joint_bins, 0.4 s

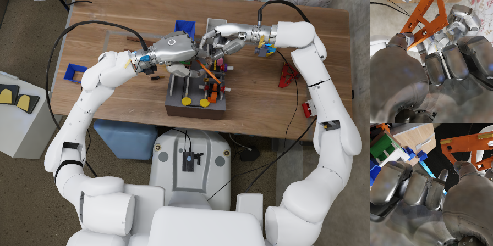R joints -10 -46 -40 -92 32 5 60, 472 8 358, -63 60 -49, -76 -61 23, 16, tips -58 -147 234, -55 -171 234, -29 -143 139, -8 -144 134, 11 -149 126. L joints 43 48 9 -122 2 -27 -31, 408 0 393, -2 -68 -73, 72 -52 46, 4, tips -57 160 216, -58 172 217, -33 153 124, -12 156 120, 8 161 112. Camera 107 43 1037, 20 2 -98, 8 -100 0

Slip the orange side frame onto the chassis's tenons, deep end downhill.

135 127 123 136 133 132 131 52 128 128 128 128 128 128 128 128 128 128 128 128 128 128 128 128 128 128 128 128 128 128 0 128 128 128 128 128 128 128 128 128 128 128 128 128 128 128
